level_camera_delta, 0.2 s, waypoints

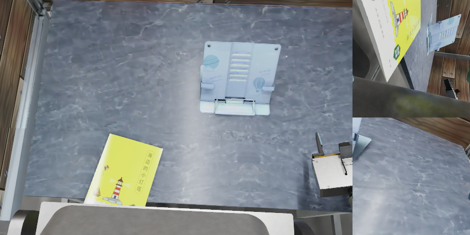R 409 803 227, 3 36 93, 95 -31 9, 82. L -230 882 -31, 50 31 81, 15 -95 27, 82. Camera 957, 0 94 33, 100 0 0

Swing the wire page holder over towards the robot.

R500500500500500500500 L498511503505496498493
